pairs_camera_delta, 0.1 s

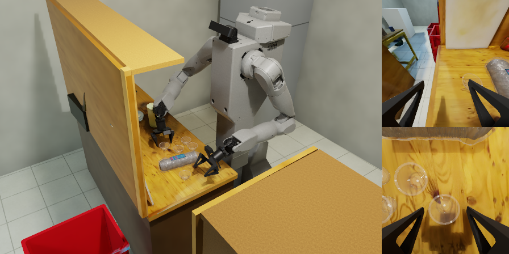R -166 100 2068, 13 95 27, -91 22 -34, 89. L 52 227 1773, -77 60 -20, -55 -47 69, 90. Camera 1292, 0 -83 -56

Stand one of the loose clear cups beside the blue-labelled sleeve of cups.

R: position x=+1 y=+11 z=+7 rotation rx=+0.1 ry=+0.1 rz=-0.3 grip=-2 | L: grip=-1
